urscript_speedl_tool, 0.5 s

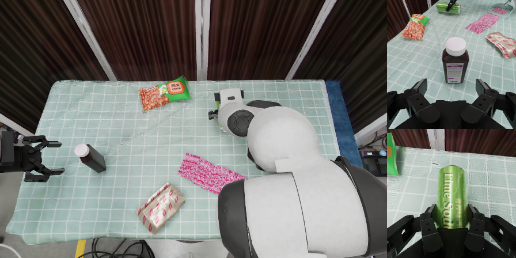R 79 832 459, -5 83 56, 100 -1 10, 51. L -460 733 253, 71 66 25, 33 1 -95, 85. Camera 869, -4 90 42, 100 5 0

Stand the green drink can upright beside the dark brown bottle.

speedl(in_tool([0.000, -0.001, 0.001, 0.00, -0.01, 0.00]), a=5) # right
rq_move(221) # right
speedl(in_tool([0.000, 0.000, 0.000, 0.00, 0.00, 0.00]), a=5) # left
rq_move(0) # left
